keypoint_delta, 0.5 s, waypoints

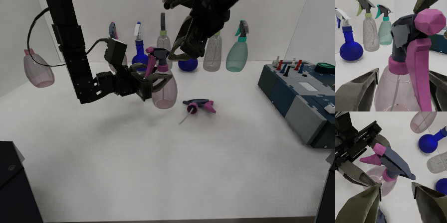R 18 129 427, -54 64 54, 32 -44 84, 41. L -17 207 455, 83 5 55, 56 -1 -83, 58. Camera 310, -1 60 80, 100 1 0

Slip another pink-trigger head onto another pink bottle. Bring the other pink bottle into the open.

R476461515554542475513530485 L500500500479500532521500469
